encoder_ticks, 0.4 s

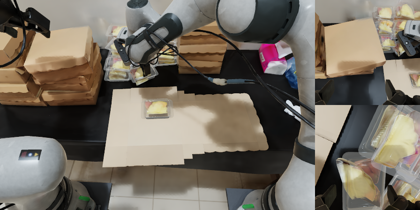R joints 22 45 17 -93 -25 145 -67, 590 127 67, 17 8 -98, 86 47 18, 89. L joints 8 -64 3 -163 -2 128 11, 353 367 412, 50 1 -87, 0 -100 -1, 89. Camera -101 -5 724, 59 5 -81, 5 -100 -3
2299,2562,2244,993,1767,3696,1285,89,2141,1324,2084,197,2028,3508,2170,89

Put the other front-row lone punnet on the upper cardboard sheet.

2296,2572,2246,1002,1770,3700,1278,89,2141,1324,2084,197,2028,3508,2170,89
